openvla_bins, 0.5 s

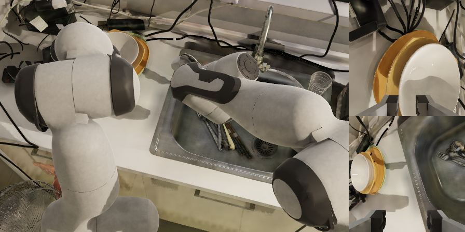R 47 -85 1182, -46 12 88, 70 66 27, 44. L -253 -175 1309, 15 0 99, 35 -93 -5, 18. Camera 1415, 0 -46 -89

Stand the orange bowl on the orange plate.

128 128 128 128 128 128 147 99 132 63 113 147 184 131
